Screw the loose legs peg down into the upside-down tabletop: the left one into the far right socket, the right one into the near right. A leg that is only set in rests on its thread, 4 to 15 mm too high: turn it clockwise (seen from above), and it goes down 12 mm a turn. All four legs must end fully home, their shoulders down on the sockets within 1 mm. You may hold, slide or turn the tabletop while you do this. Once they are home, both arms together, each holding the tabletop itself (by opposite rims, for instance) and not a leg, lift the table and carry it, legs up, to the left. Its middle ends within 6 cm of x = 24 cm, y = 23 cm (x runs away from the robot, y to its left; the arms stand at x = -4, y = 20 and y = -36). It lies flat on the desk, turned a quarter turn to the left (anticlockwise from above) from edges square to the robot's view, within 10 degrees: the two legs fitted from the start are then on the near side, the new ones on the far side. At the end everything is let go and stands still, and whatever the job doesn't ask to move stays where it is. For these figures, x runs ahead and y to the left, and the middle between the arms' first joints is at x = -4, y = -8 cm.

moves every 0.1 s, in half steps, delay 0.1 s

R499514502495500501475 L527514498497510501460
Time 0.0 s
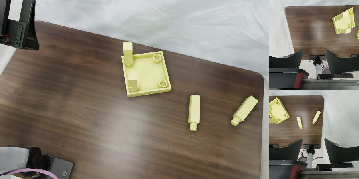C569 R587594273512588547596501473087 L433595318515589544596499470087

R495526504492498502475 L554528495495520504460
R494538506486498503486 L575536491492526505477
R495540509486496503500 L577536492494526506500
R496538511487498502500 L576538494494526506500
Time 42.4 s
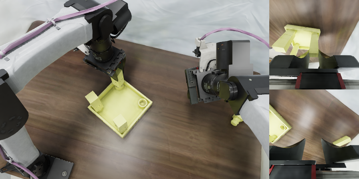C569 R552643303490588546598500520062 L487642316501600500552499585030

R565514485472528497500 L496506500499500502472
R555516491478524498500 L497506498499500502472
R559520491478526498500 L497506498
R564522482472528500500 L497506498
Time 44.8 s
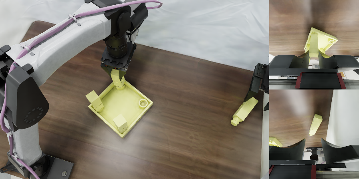C569 R598649295497600496590501457062 L486642316501600501592500460030

R495516492492500505500 L504514509500654504490
R495516492493500503500 L504516509498656503490
R497514493493500503500 L502516508498656503490
R497510493 L500516507498658503490
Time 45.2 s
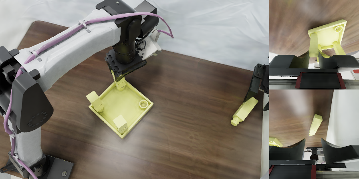C569 R598650295497600494590501457062 L487643316500600502541501409030

R496508495 L501516505498658503490
R498504499 L501516505498658503490
L502516504497658505490
L503516502497658505490
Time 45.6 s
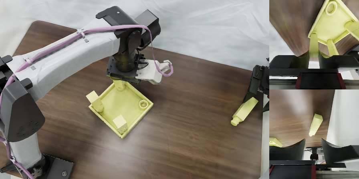C569 R598651294496600493590501456062 L486643317501600503467503406030

L504516500497642505490
L504514500497624505490
L505514499495594504490
L504514498495572504490
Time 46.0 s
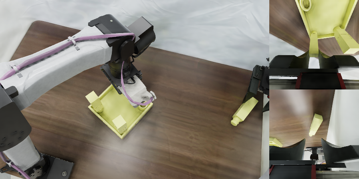C569 R598651294496600493590501456062 L486643318501600503416502446030

L504514498495546501534
L502514497495526501534
L503512495495514501528
L505504499496508500500
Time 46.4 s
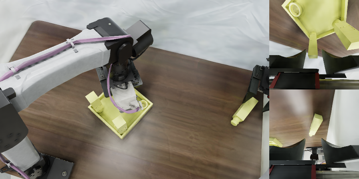C569 R598651294496600493590501456062 L486645317499600502406500467062

L504504500497504498500
L506504501
L504504500
L503504499497454498500
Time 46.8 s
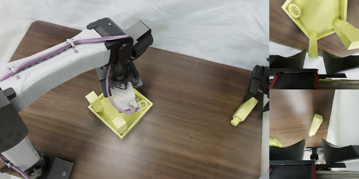C569 R598651294496600493590501456062 L487645317499600502405500470062

L503502499497406498500
L505500503497366498500
L503496502498344496500
L503496499500334496500
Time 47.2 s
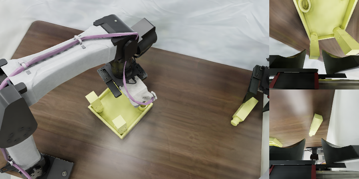C569 R598651294496600493590501456062 L487645318499600500424499435062

L502496497499330497500
L501496498499326497500
L503496499499324497500
L504496498501326498500
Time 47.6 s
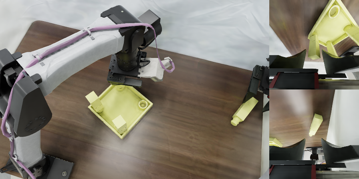C569 R598651294496600493590501456062 L487645317499600500494500400062

L507496500501326498500
L509496501499326497500
L511496502499326497500
L512496503498326499500
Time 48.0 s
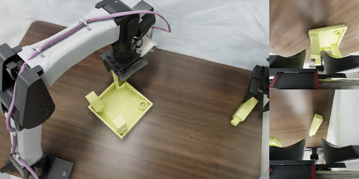C569 R598651294496600493590501456062 L486645317500600499569500428062

L512496503500326500500
L510496503500346500500
L504492500500364500500
L506482506505408499500
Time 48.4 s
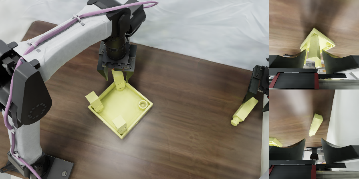C569 R598651294496600492590501456062 L486647316499600496600501498062

L507478509507444497500
L504482509507470497500
L500486507505482499500
L498486508505488499500
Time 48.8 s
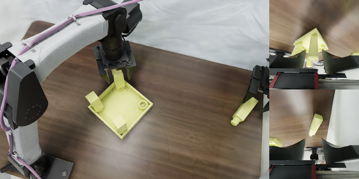C569 R598651294496600492590501456062 L487646316499600496597502525062

L498486508505490499500
L496486507505494499500
L497490505505496499500
L498496503
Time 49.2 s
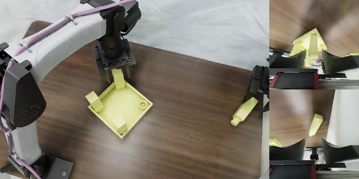C569 R598651294496600492590501456062 L488644316501600498596500530062

hold
L498504499
L497504501
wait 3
R500528496490502506510 L497502501499500502460
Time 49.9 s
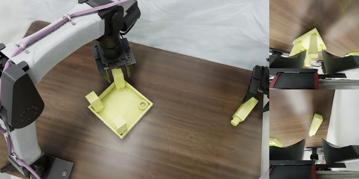C569 R598651294496600492590501456062 L488644316501600499595499530062

R501556494480502509510 L498502499499500502460
R504556498483502509506 L497502501499500502460
R509552505491502504500 L498502499499502502471
R512536512 L500502500499500502471
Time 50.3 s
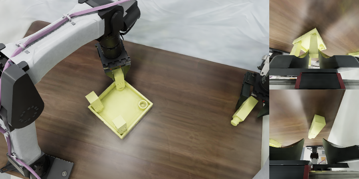C569 R597659292490598481590500456072 L488644316501600499595499530030

R512534512503502499500 L500502500499500502471
R509530505
R505534499
R507532500
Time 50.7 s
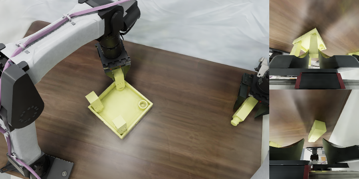C569 R597664293490598481590500456072 L488644316501600499595499530030

R507530500
R507522500 L503506499502504501490
R507514500 L505510496
R506510501 L503510495
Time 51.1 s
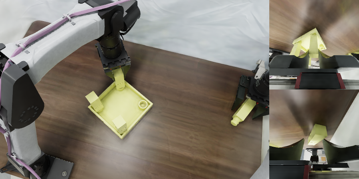C569 R597667292490598481590500456072 L488644316501600499595499530030

R508508502 L500512496501550503490
R508508502 L500512496501594503490
R506506501 L502512497501632503490
R503504502 L501512498501650503490
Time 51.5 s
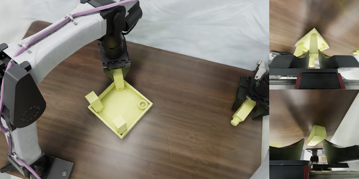C569 R598668292490598481590500456072 L487644317501600500600499508030

L501512498501660503490
L501510498501664503490
L502510501499666502490
L503510502499666502490
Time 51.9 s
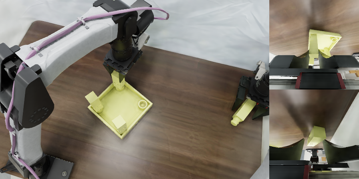C569 R598668292490598481589500455072 L487644316500600501578501437030

L503510502499666502490
L501510498499666502490
L502510497499666502490
L504510498497666501490
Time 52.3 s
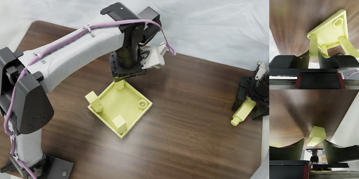C569 R598668292490598481589500455072 L487645317499600501510501401030

L505510496496666502490
L507510497496666502490
L509510493496650502490
L510510492497632501490
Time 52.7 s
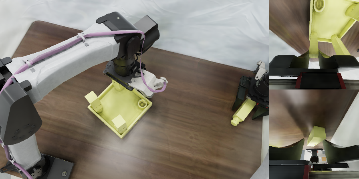C569 R598668292490598481589500455072 L486645317499600502437501422030

L509510489497602501490
L509510489496578500490
L508510491496550500534
L507510488496530500534
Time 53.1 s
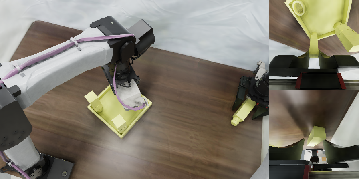C569 R598668292490598481589500455072 L487645318498600502408499460032

L506508485497518498528
L507506488498510496500
L505506487496508495500
L505502487496506495500
